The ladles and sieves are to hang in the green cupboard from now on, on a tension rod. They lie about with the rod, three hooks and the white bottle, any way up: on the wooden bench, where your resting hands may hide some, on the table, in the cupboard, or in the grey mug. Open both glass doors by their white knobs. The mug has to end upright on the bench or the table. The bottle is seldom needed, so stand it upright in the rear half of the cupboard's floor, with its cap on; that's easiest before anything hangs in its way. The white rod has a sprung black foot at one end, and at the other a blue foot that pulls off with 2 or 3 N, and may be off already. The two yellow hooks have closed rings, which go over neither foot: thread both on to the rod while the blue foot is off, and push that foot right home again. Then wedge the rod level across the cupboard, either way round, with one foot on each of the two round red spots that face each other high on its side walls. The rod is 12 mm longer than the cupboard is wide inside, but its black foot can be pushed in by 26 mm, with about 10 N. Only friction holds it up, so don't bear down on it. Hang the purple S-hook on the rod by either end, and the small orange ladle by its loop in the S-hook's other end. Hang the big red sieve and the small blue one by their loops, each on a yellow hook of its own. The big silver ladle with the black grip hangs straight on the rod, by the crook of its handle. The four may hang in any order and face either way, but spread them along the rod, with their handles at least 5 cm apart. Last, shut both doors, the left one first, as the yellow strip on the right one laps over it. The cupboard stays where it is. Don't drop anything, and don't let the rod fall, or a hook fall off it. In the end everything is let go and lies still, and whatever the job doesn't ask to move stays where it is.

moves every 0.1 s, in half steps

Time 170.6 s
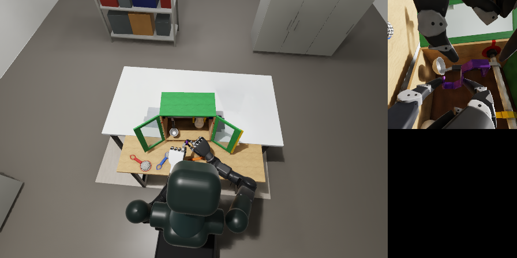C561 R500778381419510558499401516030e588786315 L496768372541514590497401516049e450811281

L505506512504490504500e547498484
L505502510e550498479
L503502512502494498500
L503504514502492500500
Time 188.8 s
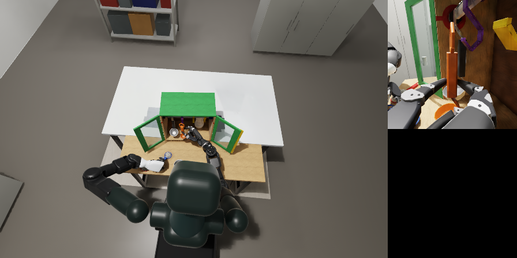C561 R492778401402493521521505598013e550796314 L458815360535579551583500444016e381752316

R504500504 L501476508e497474508
L501482508
L503486508
L503488506
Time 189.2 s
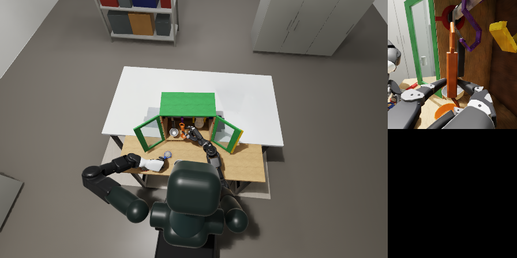C561 R492778402403493521521505598013e550795314 L458814361534579551583501444016e381750317

L503490506
L503490506
L502492504
L502494502
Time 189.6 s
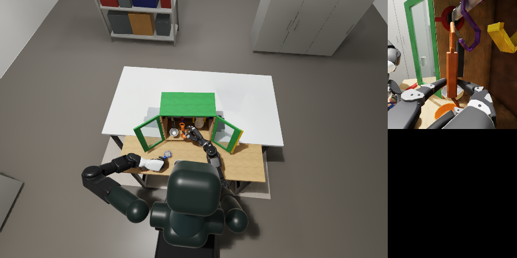C561 R492777402403493522521505598013e550795314 L458813361535578552583501444016e381750317

hold
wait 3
R496502504506494503491
R495504509511486507491
R498510518506490503491
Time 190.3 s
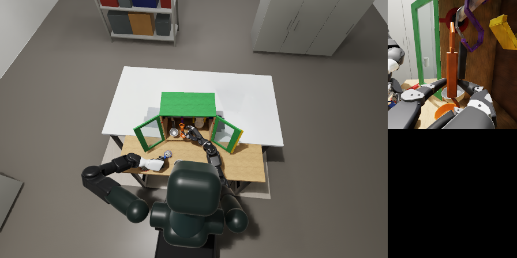C561 R491778402402489516516501599013e551794316 L458813361535578552583500444016e381750317

R500508526
R500504524
R500504518
R499504512
